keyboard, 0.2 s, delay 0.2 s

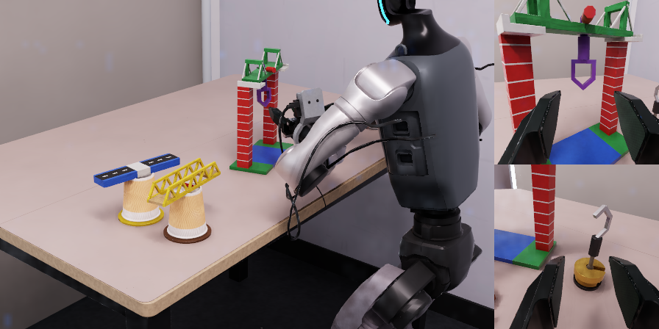R 188 492 1573, -98 3 20, 19 -13 97, 39. L 78 429 1397, -51 -23 83, 85 -2 52, 48. Camera 564, 0 37 93, 100 -1 0

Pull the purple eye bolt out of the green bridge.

R> a6 r23 s22 i12 q8 l3 x7 L> a1 f1 w1
